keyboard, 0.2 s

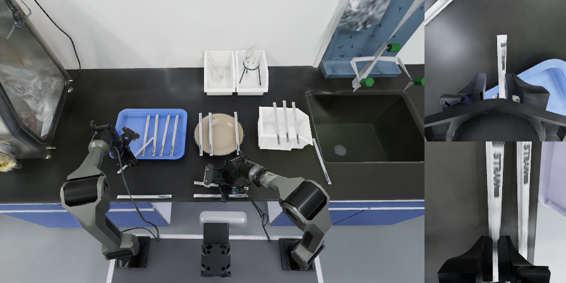R 22 937 326, -25 97 5, -12 2 -99, 5. L -356 897 418, 3 100 2, -83 1 55, 26. Camera 970, -1 87 49, 100 1 0

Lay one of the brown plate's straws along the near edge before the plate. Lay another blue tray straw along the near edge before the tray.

R> a1 f6 s2 q3 x5 L> a2 k1 q1 z2
